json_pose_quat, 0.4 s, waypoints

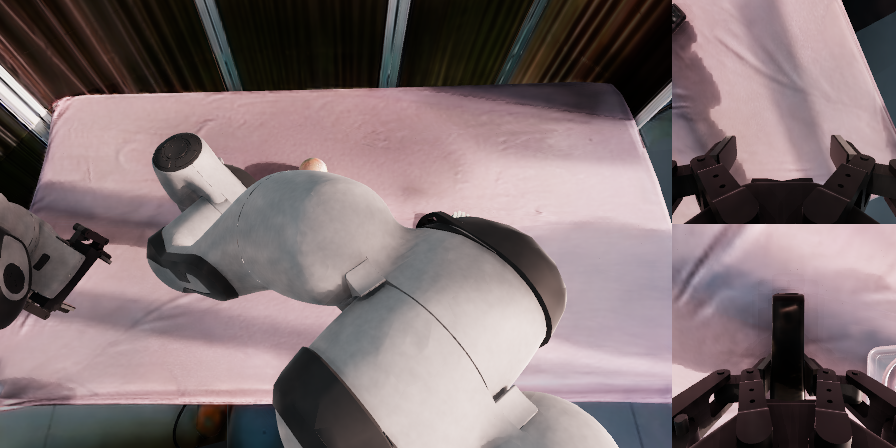R 475 176 33, -1 0 -100, 24 -97 0, 21. L 351 374 164, 0 0 -100, -89 46 0, 82. Camera 164 -43 846, 40 1 -92, 1 -100 -1
{"right": {"position": [0.475, 0.176, 0.033], "rotation": [0.001, 0.992, 0.123, -0.005], "gripper": 0.021}, "left": {"position": [0.351, 0.374, 0.164], "rotation": [0.000, 0.518, -0.855, -0.001], "gripper": 0.082}}

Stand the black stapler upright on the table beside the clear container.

{"right": {"position": [0.475, 0.175, 0.034], "rotation": [0.002, 0.992, 0.123, -0.005], "gripper": 0.005}}
